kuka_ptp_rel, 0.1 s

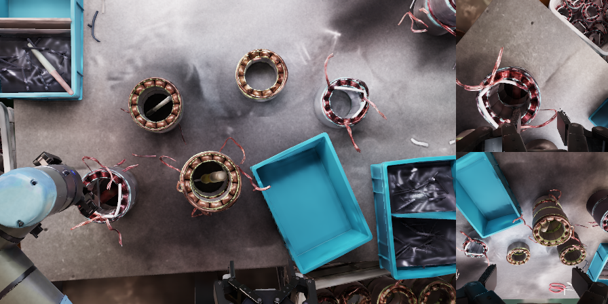R joints 45 -128 110 -95 -70 -40, 373 -363 427, 49 -1 -87, 0 100 -1, 88. L joints 43 -76 88 -102 -90 0, 493 -33 235, 1 0 -100, 73 69 0, 47. Camera 560 -254 1158, -1 -8 -100, 0 -100 8

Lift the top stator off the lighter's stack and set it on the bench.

L: PTP_REL {A1 -0.03, A2 0.22, A3 1.26, A4 -1.48, A5 0.00, A6 -0.03}
L: GRIP(46.0)
